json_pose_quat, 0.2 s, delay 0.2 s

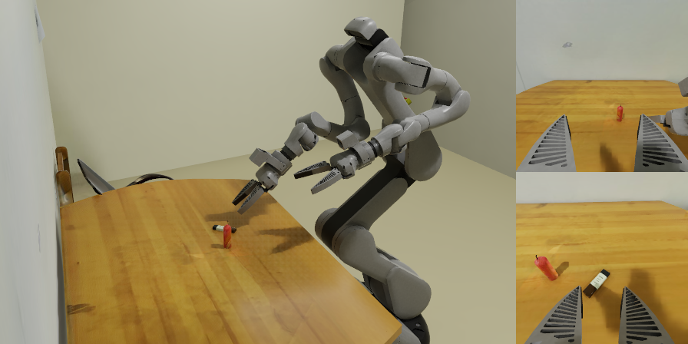R 494 40 82, 71 -5 -71, -6 -100 0, 68. L 342 256 227, 94 -1 -35, -1 -100 2, 119. Camera 1023 1686 839, -32 -88 -34, -94 34 0
{"right": {"position": [0.494, 0.040, 0.082], "rotation": [0.013, 0.923, -0.029, 0.383], "gripper": 0.068}, "left": {"position": [0.342, 0.256, 0.227], "rotation": [0.009, 0.821, 0.002, 0.571], "gripper": 0.119}}

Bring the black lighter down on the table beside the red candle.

{"right": {"position": [0.500, 0.054, 0.074], "rotation": [0.011, 0.925, -0.035, 0.378]}}
